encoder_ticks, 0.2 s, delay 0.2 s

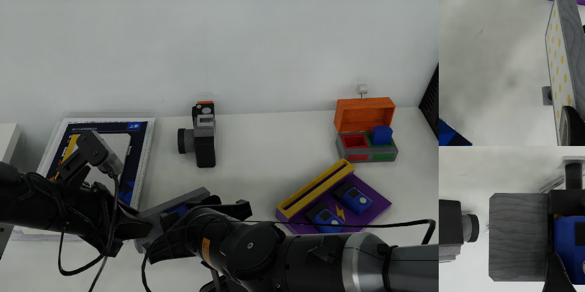R joints 64 106 -63 -89 20 -65, 283 105 130, 62 50 -60, -53 84 15, 34. L joints 0 82 -43 -55 53 86, 275 160 131, 22 -64 -74, -80 -55 24, 14. Camera 6 29 581, 67 3 -74, 0 -100 -4
2780,3255,1329,1033,2278,1307,34,2052,2982,1560,1425,2649,3023,14

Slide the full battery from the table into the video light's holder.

2780,3256,1330,1035,2278,1307,24,2053,2983,1556,1422,2656,3026,0
